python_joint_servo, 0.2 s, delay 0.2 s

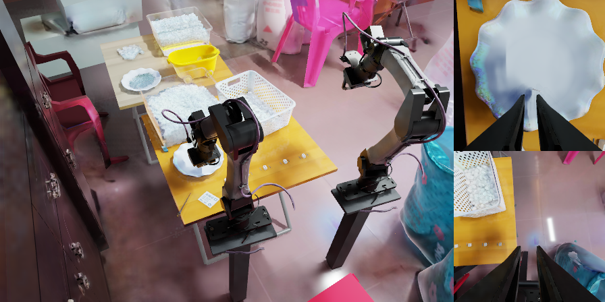R joints -12 68 72 -65 -7 -12, 274 -268 259, 48 2 -87, 3 -100 -1, 23. L joints 7 87 36 -20 -2 0, 284 274 34, 32 8 -94, 15 -99 -4, 17. Camera -559 448 991, 66 -21 -72, -31 -95 -1
right.servo_j([-0.204, 1.191, 1.255, -1.143, -0.118, -0.207])
right.gripper.move(0.023)
left.servo_j([0.130, 1.517, 0.633, -0.350, -0.042, -0.004])
left.gripper.move(0.017)

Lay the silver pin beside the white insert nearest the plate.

left.servo_j([0.198, 1.587, 0.740, -0.456, 0.133, 0.450])
